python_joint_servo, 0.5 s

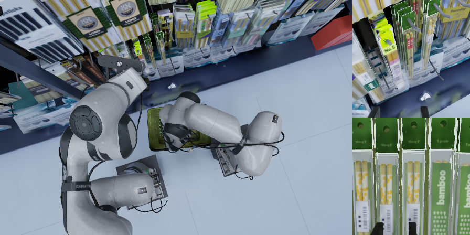R joints 48 91 7 -107 24 199 -53, 220 -3 37, 0 -1 -100, 98 -21 0, 28. L joints -10 -56 -14 -156 -22 135 16, 369 88 864, 52 -27 -81, -47 -88 -1, 42. Camera 98 29 1514, 13 -5 -99, -31 -95 1
right.servo_j([0.832, 1.587, 0.126, -1.870, 0.413, 3.470, -0.927])
right.gripper.move(0.028)
left.servo_j([-0.180, -0.982, -0.245, -2.728, -0.377, 2.365, 0.284])
left.gripper.move(0.042)

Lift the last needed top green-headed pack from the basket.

right.servo_j([0.819, 1.650, 0.122, -1.810, 0.393, 3.477, -0.930])
